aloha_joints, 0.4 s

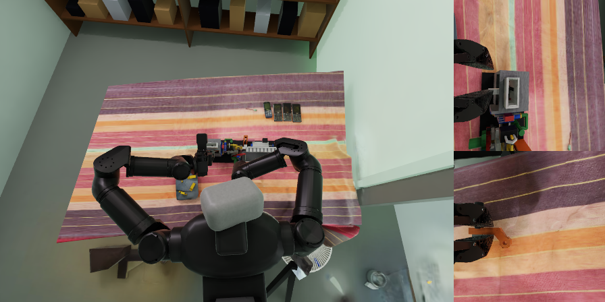R joints 103 -162 -66 -116 -119 62 -55, 177 -60 48, 1 -6 -100, 99 -13 2, 11. L joints 84 134 57 -131 130 -9 68, 409 107 174, 50 -2 -87, -6 -100 -1, 33. Camera 66 0 1286, 30 0 -96, -5 -100 -2
[1.459, 2.338, 0.996, -2.293, 2.277, -0.163, 1.184, 0.36, 1.791, -2.825, -1.147, -2.023, -2.081, 1.082, -0.959, 0.12]

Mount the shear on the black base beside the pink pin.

[1.459, 2.338, 0.996, -2.293, 2.277, -0.163, 1.184, 0.37, 1.756, -2.810, -1.176, -2.064, -2.158, 1.097, -1.011, 0.00]
